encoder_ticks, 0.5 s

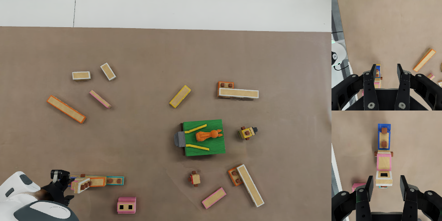R joints 50 46 31 -51 -26 92 -15, 313 277 182, 4 -2 -100, 100 0 4, 47. L joints 13 -35 -4 -133 -4 99 -75, 366 476 282, 0 -1 -100, 100 -3 0, 47. Camera 452 1 864, 15 -2 -99, 0 -100 2
2612,2572,2402,1466,1756,3098,1875,47,2194,1653,2007,531,2004,3174,1199,47

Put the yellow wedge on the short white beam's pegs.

2555,2487,2389,1380,1739,3074,1763,47,2166,1682,2014,565,1896,3140,1191,48
